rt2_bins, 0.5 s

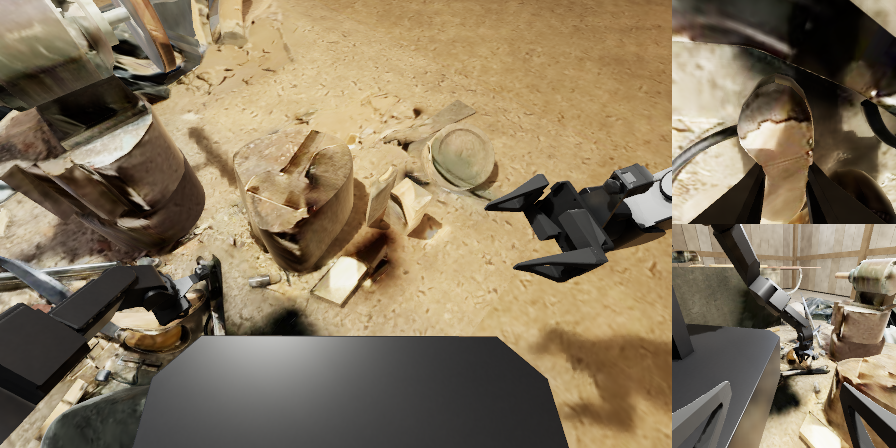R 401 -201 418, -16 99 -1, 99 16 0, 85. L 400 401 18, -3 4 -100, -74 -67 0, 29. Base. Camera 217 24 759, 50 0 -87, 0 -100 1

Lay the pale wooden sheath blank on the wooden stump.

0 128 128 128 128 128 128 39 130 130 131 122 126 113 255 128 128 128
